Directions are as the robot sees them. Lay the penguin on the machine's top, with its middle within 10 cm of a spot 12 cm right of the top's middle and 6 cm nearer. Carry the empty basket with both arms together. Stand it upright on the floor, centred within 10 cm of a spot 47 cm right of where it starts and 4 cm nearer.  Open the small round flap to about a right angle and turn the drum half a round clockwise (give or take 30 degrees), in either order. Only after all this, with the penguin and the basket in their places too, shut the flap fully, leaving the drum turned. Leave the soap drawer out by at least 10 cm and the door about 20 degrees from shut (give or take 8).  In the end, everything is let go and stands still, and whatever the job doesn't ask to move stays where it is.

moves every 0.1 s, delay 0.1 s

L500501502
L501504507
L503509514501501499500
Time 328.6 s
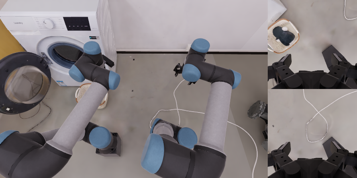C562 R571696369501600502575500434085 L445701368498600497576500435085

L504516524502502499500
L505524534503503499500
L505533543503504499500
L504542551504504498500
L502551557505505498500
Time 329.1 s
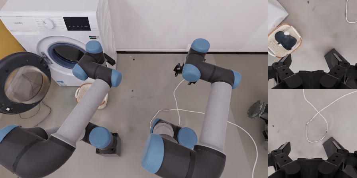C562 R571696369501600502575500434085 L447708379499600501574501432085

L499560562505505498500
L495568565506506498500
L491575566507507499500
L486582565507507499500
L481588562508508500500
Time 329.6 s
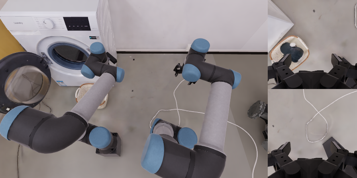C562 R571696369501600502575500434085 L446725397501600507570504429085

L475593558508508500500
L470597552509508500500
L465600544509508501500
L461601536509508501500
L457600527509508502500
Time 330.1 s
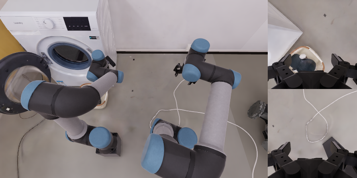C562 R571696369501600502575500434085 L436755416502598518563512423085

L455599518509508503500
L453595509509507503500
L453591501508507504500
L453586493508507504500
L454580486508507504500
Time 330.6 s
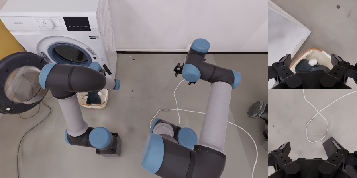C562 R571696369501600502575500434085 L424780420501596526557521421085

L457574481507506504500
L460566477507506504500
L464559474506505504500
L468551473505504504500
L472543474504504504500
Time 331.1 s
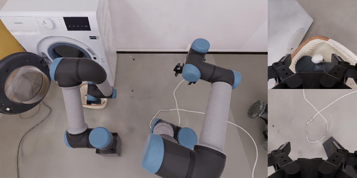C562 R571696369501600502575500434085 L412801414498594534551531419085

L477536476503503504500
L481528479503503503500
L486520483502502502500
L491513487
L495508491
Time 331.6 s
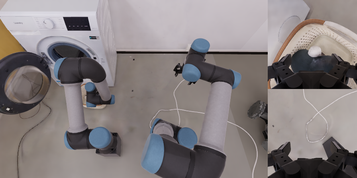C562 R571696369501600502575500434085 L407808409496593538548535419085

L497505493
L499504495
L499503495
L499503496
L500502497
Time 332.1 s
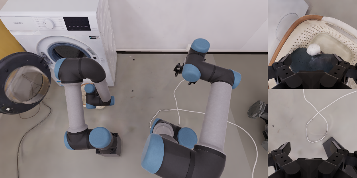C562 R571696369501600502575500434085 L406809408496593538547535419085

hold
hold
hold
hold
hold
L500505503500500500483
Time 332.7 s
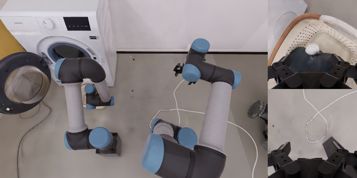C562 R571696369501600502575500434085 L406810407496593537547534419085

L500511505500500500483
L499516507500500500483
L499520509
L499522509500500500493
L499518508
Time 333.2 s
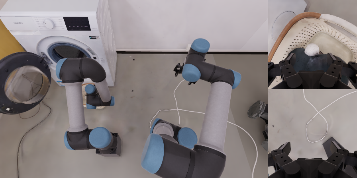C562 R571696369501600502575500434085 L406814408496593537547534419068

L499518508
L499518508
L498519508
L498519508
L498518508
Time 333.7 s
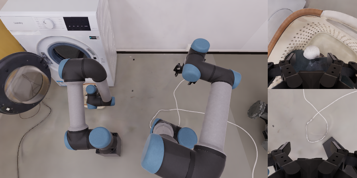C562 R571696369501600502575500434085 L406820411496593537547534419068

L499517508
L499514507
L499513507
L499512506
L499511506
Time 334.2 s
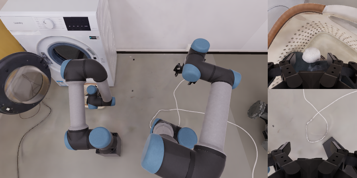C562 R571696369501600502575500434085 L406825412496593537547534419068

L499511505
L499510505
L499509504
L499508504
L499507504
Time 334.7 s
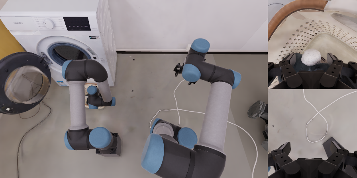C562 R571696369501600502575500434085 L405828413496593537547534419068

L499506504
L499505504
L499505503
L499504503
L499504503
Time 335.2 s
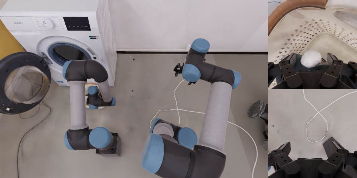C562 R571696369501600502575500434085 L405829414496593537547534419068

L499504503
L499504503
L499504503
L499504503
L499504503
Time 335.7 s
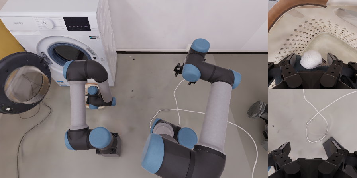C562 R571696369501600502575500434085 L405830414496593537547534419068

L499504503
L499504503
L499503503
L499502502
L500501502
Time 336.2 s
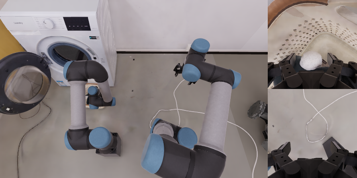C562 R571696369501600502575500434085 L405831415496593537547534419068

hold
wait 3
L500500500500500500460
L500500500500500500460
L500500500500500500460
hold
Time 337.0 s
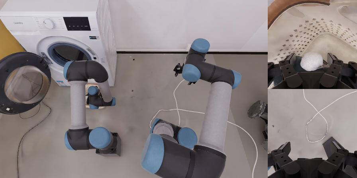C562 R571696369501600502575500434085 L405832415496593537547534419050

L500500500500500500460
L500500500500500500460
L500500500500500500464
L500500500500500500465
L500500500500500500466
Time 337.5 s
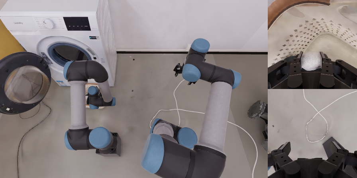C562 R571696369501600502575500434085 L405832415496593537547534419034

L500500500500500500466
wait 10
L500494499
L500488499
L500482499
L500482500
L501479500
L501477500
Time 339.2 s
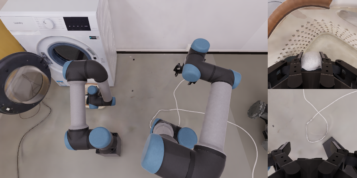C562 R571696369501600502575500434085 L405828415496593537547534419034

L501475500
L501474500
L502473500
L502472499
L502472499
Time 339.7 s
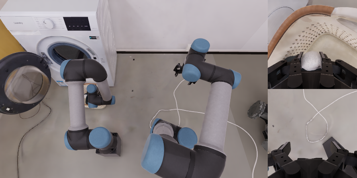C562 R571696369501600502575500434085 L405821414496593537547534419034

L502472499
L502478500
L503478500
L503478500
L503476499
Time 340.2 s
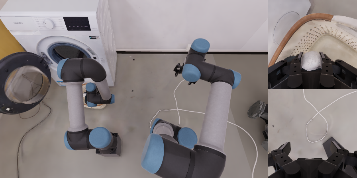C562 R571696369501600502575500434085 L406815414497593537547534419034

L503474499
L503473498
L503473498
L503473498
L504473498
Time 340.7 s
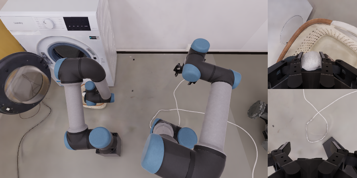C562 R571696369501600502575500434085 L406808413497593537547534419034

L503479499
L502485500
L502490500
L501494500
L501496500
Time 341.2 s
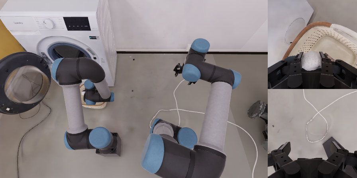C562 R571696369501600502575500434085 L407804413497593537547534419033

L501496500
L501497501
L501498501
hold
hold
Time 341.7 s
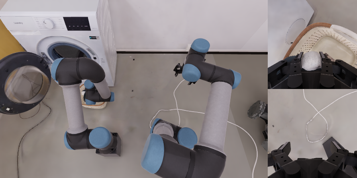C562 R571696369501600502575500434085 L407803413496593537547534419033

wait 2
L498496502
L493484508501497498490
L486464517502494495490
L476438526503489492490
L466411532505486489490
L457385532506483487490
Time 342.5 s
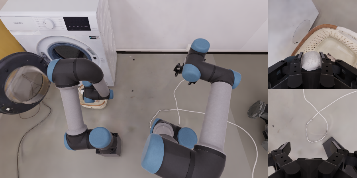C562 R571696369501600502575500434085 L404793417498592538553533422033

L463404524505486490490
L459388517506484489490
L456375507506483488490
L465398503505487490490
L462385494505486489490
